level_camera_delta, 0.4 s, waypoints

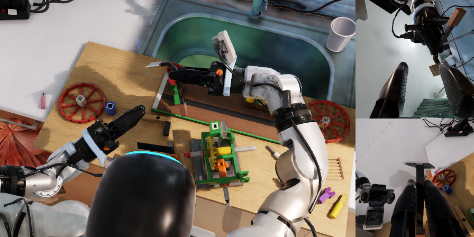R -1 631 440, -98 7 19, 19 64 74, 9. L -73 632 353, 81 -24 53, -10 83 54, 40. Camera 860, 0 88 47, 100 0 0

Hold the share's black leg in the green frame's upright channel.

R456446492469486534491 L502499496501501500501
